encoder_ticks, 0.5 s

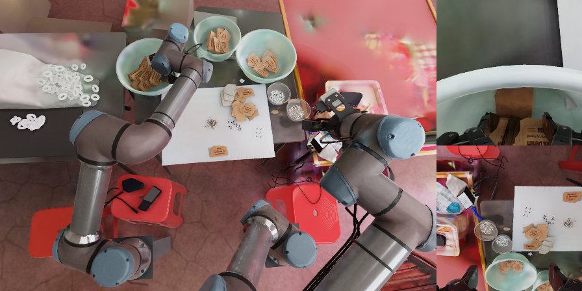R joints 45 -128 111 -94 -70 -41, 373 -357 433, 49 0 -87, -1 100 0, 88. L joints 65 -34 51 -102 -71 -103, 821 162 47, 7 34 -94, -98 22 1, 68. Camera 108 -6 1108, 29 -6 -95, -8 -100 4
2562,597,3310,975,1253,1581,88,2784,1659,2634,886,1241,879,68

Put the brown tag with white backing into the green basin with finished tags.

2562,597,3310,975,1253,1581,88,2836,1501,2726,852,1177,1065,25
